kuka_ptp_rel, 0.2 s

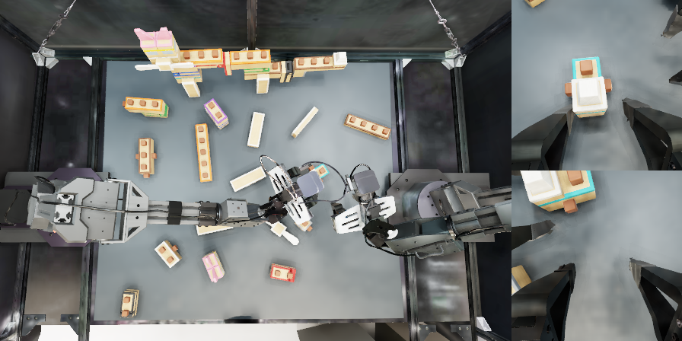R joints 21 -14 59 -36 49 118, 13 -245 45, 38 19 -91, 33 -94 -6, 54. L joints -3 39 -4 72 28 -91, 62 -155 30, 38 -67 -63, -86 -50 1, 50. Camera 0 0 850, 11 -2 -99, 0 -100 2

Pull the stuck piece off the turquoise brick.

L: PTP_REL {A1 0.05, A2 -0.02, A3 0.09, A4 0.00, A5 0.01, A6 -0.02}
L: GRIP(49.3)
